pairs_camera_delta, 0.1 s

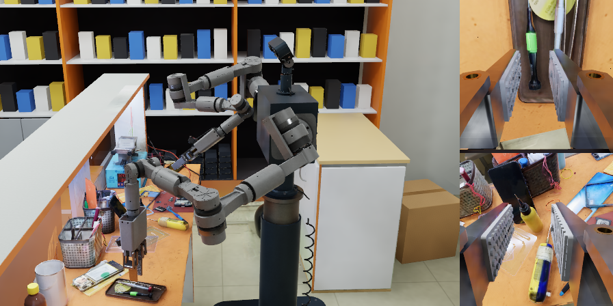R -193 44 1895, -78 60 17, 16 -8 98, 28. L -276 354 1510, -2 94 35, 27 -33 90, 22. Base. Camera 929, 0 -94 -34

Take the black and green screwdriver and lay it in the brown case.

R: grip=+1 | L: position x=+4 y=-33 z=-14 rotation rx=+0.0 ry=+0.1 rz=+0.0 grip=+10 | base forward=+0 left=+0 turn_left=+0.0
